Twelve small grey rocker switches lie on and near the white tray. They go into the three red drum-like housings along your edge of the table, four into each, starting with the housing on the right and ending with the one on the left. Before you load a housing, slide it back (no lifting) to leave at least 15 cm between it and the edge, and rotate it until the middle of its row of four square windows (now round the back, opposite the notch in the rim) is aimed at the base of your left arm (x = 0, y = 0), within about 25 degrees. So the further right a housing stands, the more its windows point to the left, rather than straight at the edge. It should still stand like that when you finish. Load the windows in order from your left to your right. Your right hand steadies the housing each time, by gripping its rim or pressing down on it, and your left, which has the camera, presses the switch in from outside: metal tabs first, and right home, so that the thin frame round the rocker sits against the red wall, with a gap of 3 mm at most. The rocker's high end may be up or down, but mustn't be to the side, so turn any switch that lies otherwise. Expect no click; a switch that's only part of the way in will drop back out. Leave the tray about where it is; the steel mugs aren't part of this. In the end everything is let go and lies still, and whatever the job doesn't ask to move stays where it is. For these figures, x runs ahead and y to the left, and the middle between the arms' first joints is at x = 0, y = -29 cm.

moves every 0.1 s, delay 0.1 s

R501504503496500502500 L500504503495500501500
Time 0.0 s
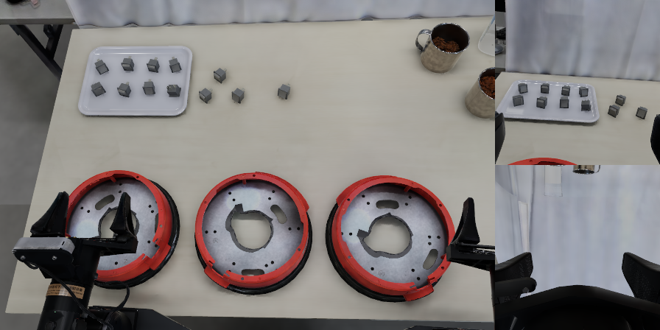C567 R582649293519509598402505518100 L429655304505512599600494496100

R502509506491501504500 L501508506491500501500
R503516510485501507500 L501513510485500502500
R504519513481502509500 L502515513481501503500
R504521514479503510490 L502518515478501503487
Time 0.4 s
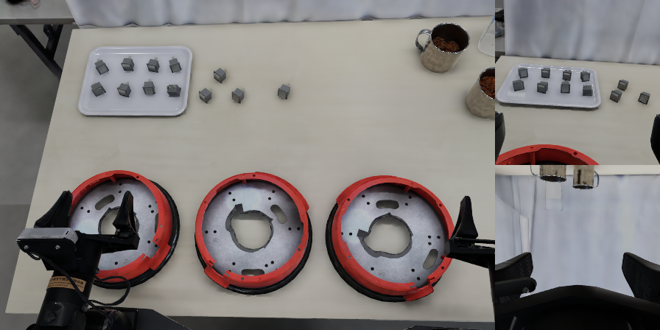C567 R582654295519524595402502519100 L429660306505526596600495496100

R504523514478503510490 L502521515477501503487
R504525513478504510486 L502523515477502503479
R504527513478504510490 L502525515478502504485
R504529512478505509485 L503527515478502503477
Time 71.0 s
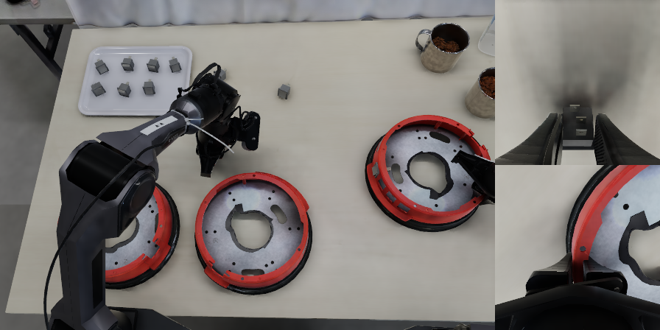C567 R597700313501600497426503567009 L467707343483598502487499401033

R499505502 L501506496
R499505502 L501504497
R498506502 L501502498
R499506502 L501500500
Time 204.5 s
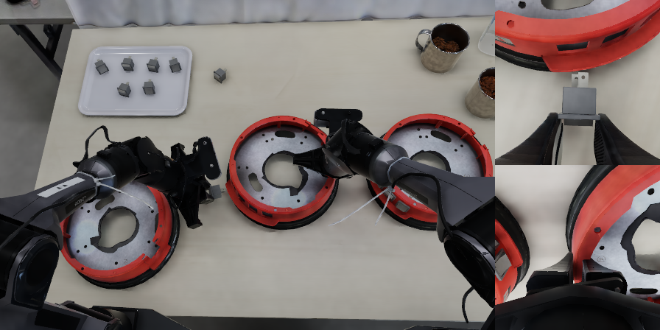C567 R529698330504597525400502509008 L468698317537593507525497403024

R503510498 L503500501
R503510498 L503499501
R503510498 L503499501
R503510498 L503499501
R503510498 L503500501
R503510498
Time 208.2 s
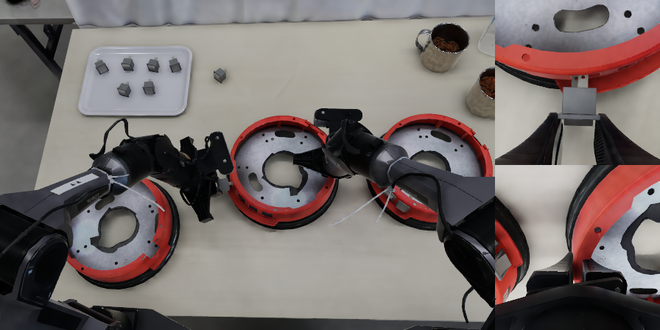C567 R529698330504597525400502509008 L472698320532594511526502404024

R503510498 L504504498
R503510498 L503503498
R503510498 L502502500
R503510498 L502501500
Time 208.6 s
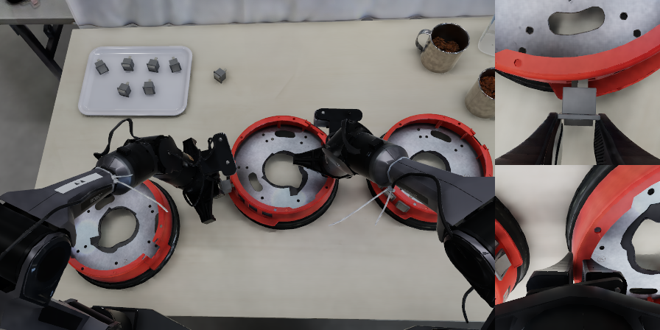C567 R529698330504597525400502509008 L473699320532594510526502403024

R503510498 L501501500
R503510498 L501501500
R503510498 L501501500
R503510498
R503510498
R503510498
R503510498
R503510498
R503510498
R503510498 L501501500
R503510498 L501502501499499499500
R503510498 L502501501
R503510498 L502500501
R503510498 L502498502
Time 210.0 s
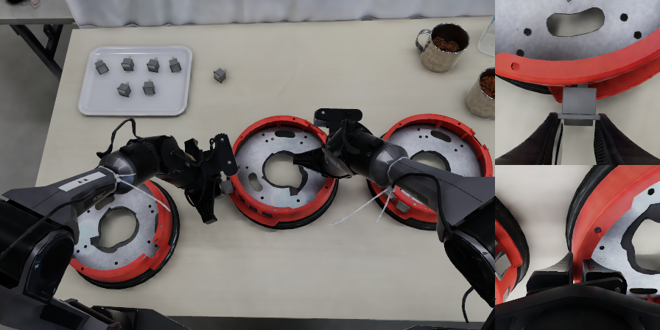C567 R529698330504597525400502509008 L473699320532594510526501403024

R503510498 L501497502
R503510498 L500496502
R503510497 L500496503
R503510497 L499496503
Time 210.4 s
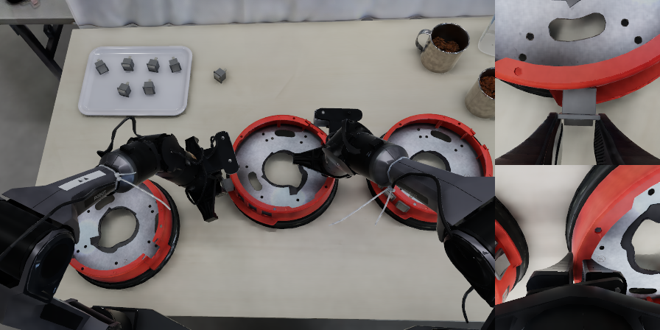C567 R529698330504597525400501509008 L474699321532594510526502403024

R503510497 L499496503
R504510497 L501497502
R504510497 L502498502
R503510497 L503499501
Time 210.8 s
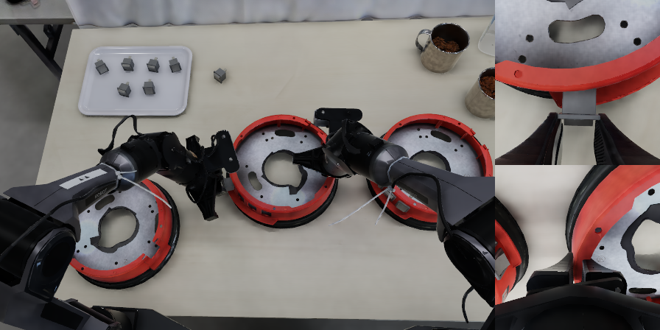C567 R529698330504597525400501509008 L474699321532594509525501403024

R503510497 L503500499
R503510496 L505501499
R504510496 L505501499
R503510497 L504501499500497497500
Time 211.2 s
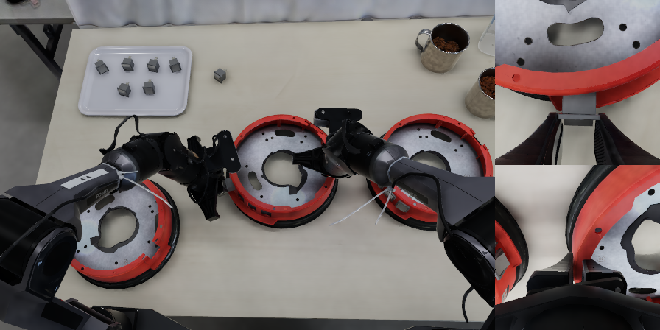C567 R529698330504597525400501509008 L475699321532594510525501403024

R503510497 L503501500501495495500
R504510497 L502502499501493494500
R504510496 L501502498501493493500
R503510496 L501502498502492492500
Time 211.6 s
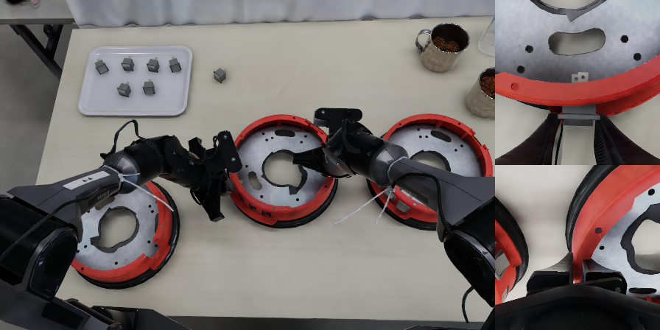C567 R529698330504597525400501509008 L477699321537592513531501405024

R503510496 L502502497502492492500
R504510497 L502501497502493494500
R504510497 L502501498501495496500
R503510496 L501501498500498497500
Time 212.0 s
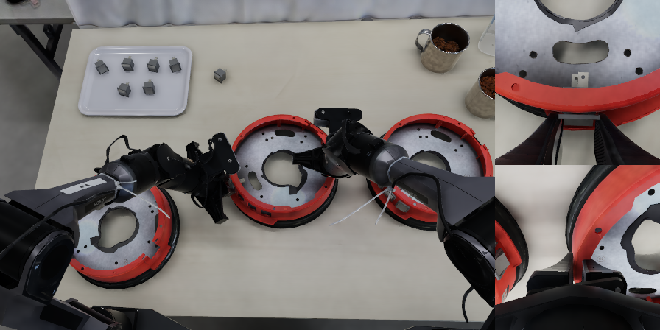C567 R529698330504597525400501509008 L478700321542589518539501408024

R503510496 L501501498
R503510497 L501500498
R504510497 L501500498
R504510496 L501500498
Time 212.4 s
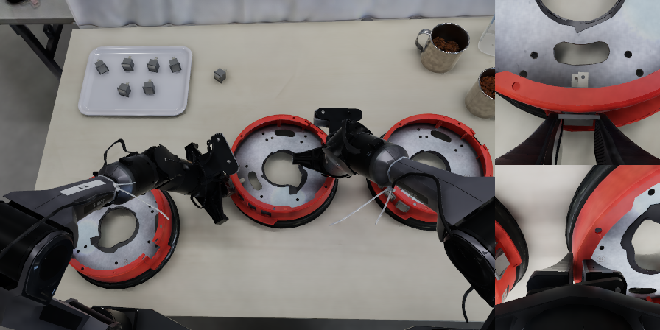C567 R529698330504597525400501509008 L478700321543588519538501408024

R503510496 L501500498
R504510496 L501500498
R503510496 L501500498
R503510497 L500500498
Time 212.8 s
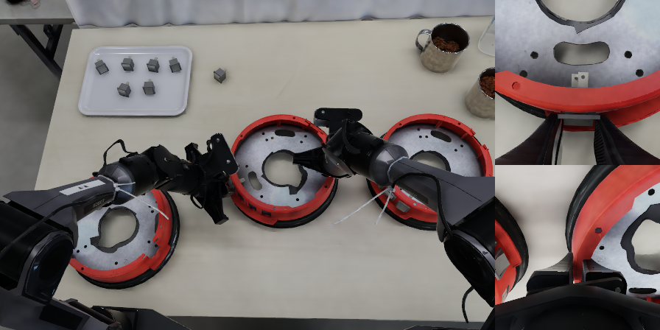C567 R529698330503597525400501509008 L478700321543588519539501408024

R504510497
R503510496
R503510496
R503510496
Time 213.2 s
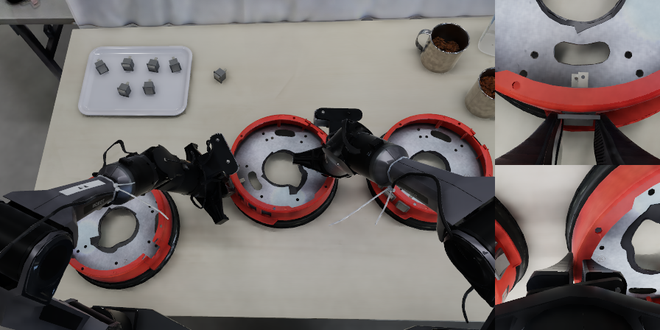C567 R529698330503597525400501509008 L478700321543588519539501408024

R503510496 L500500499500500501514
R504510496 L500500499500500501506
R503510496
R503510496
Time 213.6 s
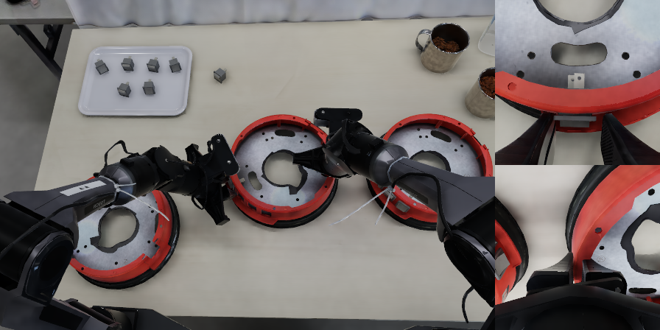C567 R529698330503597525400501509008 L478700321543588519540501408030

R503510497
R503510497
R503510496
R504510496 L497499500
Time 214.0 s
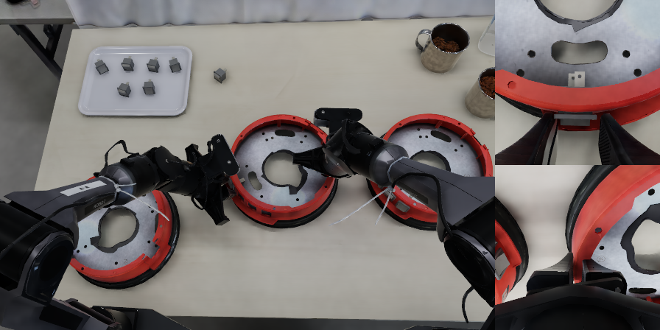C567 R529698330503597525400501509008 L478700321542589519539501408030

R503510496 L494499499
R503510496 L490501498500500499505
R504510496 L487503497501501499505
R504510496 L490502498
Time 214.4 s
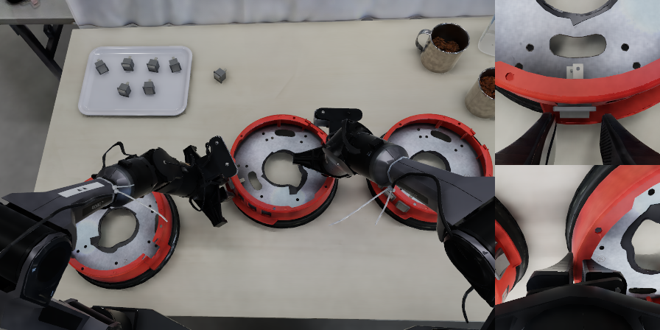C567 R529698330503597525400501509008 L476701320542589519538501408034

R503510496 L494500499
R503510496 L498499501500499499494
R504510496 L500499501500499499494
R504510496 L502499502500499500488
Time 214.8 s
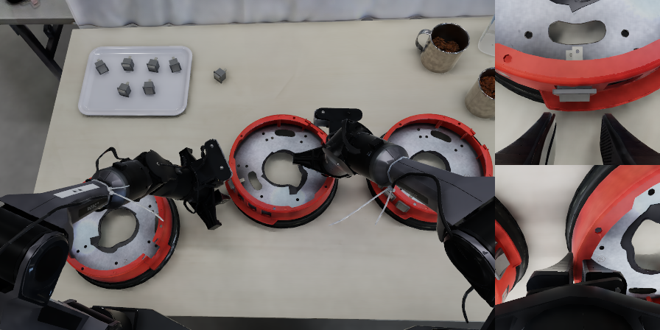C567 R529698330503597525400501509008 L475701319543589519538501407029

R503510497 L504499503500499500488
R503510496 L505499504500499500488
R503510496 L506498505501500500489
R503510496 L506499505500500500491
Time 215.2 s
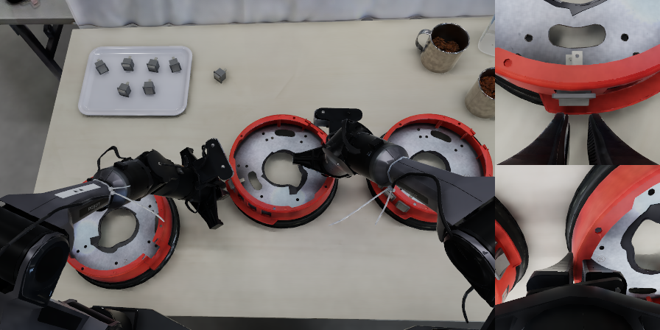C567 R529698330503597525400501509008 L476701320543588519538501408010

R503510496 L506501505
R503510496 L505501504
R503510496 L503502503
R504510496 L499502501
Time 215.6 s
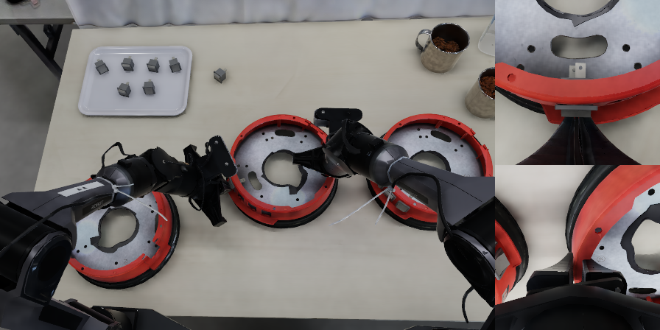C567 R529698330503597525400501509008 L477700320543589519538501408003

R504510496 L496501500
R503510496 L494501499
R503510496 L494502499
R503510496 L495501500
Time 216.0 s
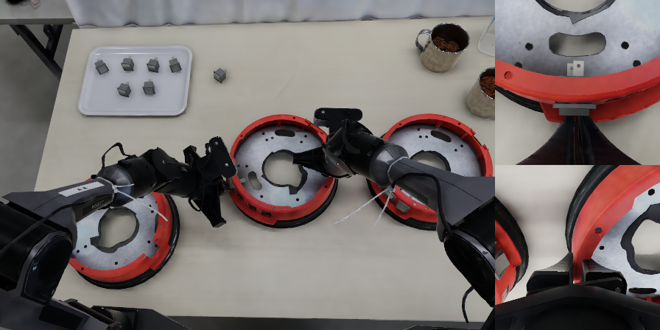C567 R529698330503597525400501509008 L476701320542589518538501407003

R504510496 L497499501
R503510496 L498499501
R503510496 L498499501
R503510496 L499499501
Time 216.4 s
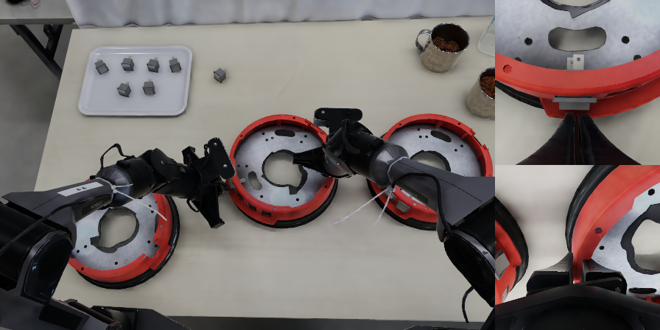C567 R529698330503597525400501509008 L476701320542589518538501407003

R504510496
R503510496
R503510496
R503510496
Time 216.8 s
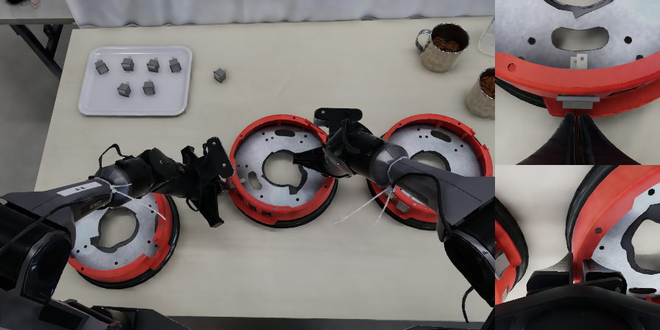C567 R529698330503597525400501509008 L475701320542589519538501408003

R503510496
R503510496
R503510496
R504510496
R503510496 L496490500500499499500
R503510496 L493481501
R503510496 L490472518501493499518
R504510496 L488469534502487500518
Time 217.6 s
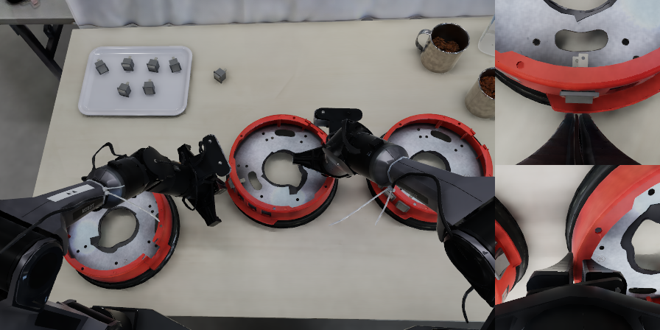C567 R529698330503597525400501509008 L474696321543588519540500408011

R503510496 L487474545502483500530
R503510496 L487481546501482500521
R504510496 L489489538500484500510
R504510496 L486497537498484501500
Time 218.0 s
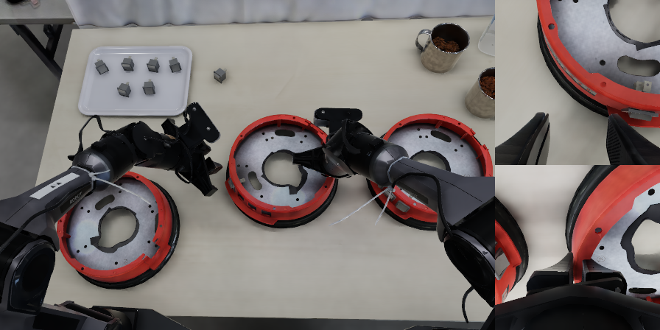C567 R529698330503597525400501509008 L470688335540587530556503417040

R503510496 L483500538497482501500
R503510496 L485502532497485501500
R504510496 L484502532497484501500
R504510496 L481503535497483501500
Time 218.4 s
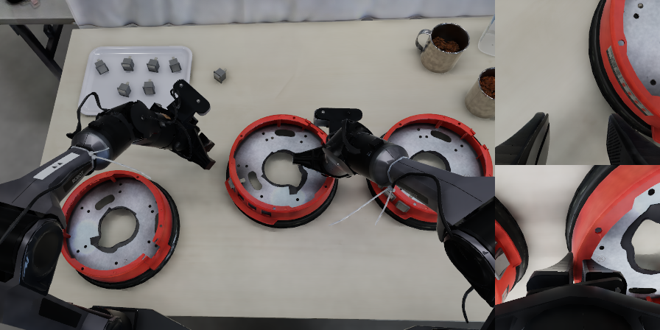C567 R529698330503597525400501509008 L465688345534588533569500428041

R503510496 L484503530498486501500
R503510496 L481504531498485501500
R504510496 L478505533498483501500
R504510496 L482505527498485501500
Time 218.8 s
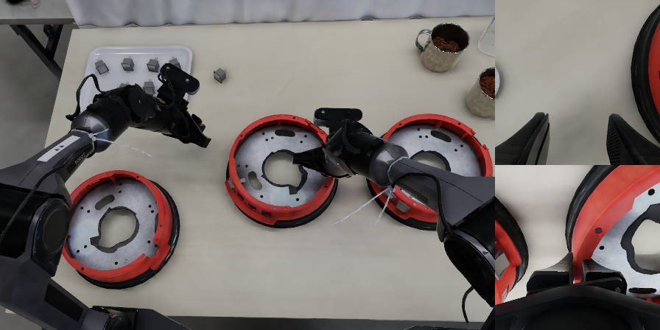C567 R529698330503597525400501509008 L459688354527589536581499441041

R503510496 L479506529499484501500
R503510496 L476506532499483501500
R504510496 L480505527499486501500
R504510496 L476505528500484501500
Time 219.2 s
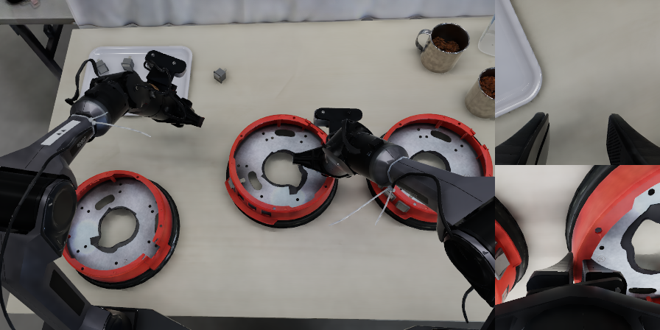C567 R529698330503597525400501509008 L451690363520590538590499456041

R503510496 L474506530500483501500
R503510496 L479505525500486500500
R504510496 L475506526500484500500
R504510496 L473507528501483501500
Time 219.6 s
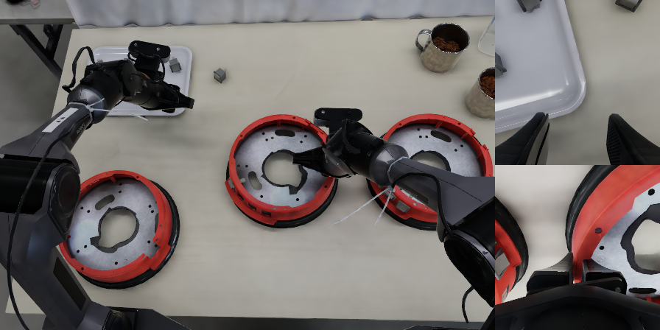C567 R529698330503597525400501509008 L444691370513590540596498472041

R503510496 L477506524501485501500
R503510496 L477508522501486501500
R504510496 L479508520502488501500
R504510496 L480508519502489500500
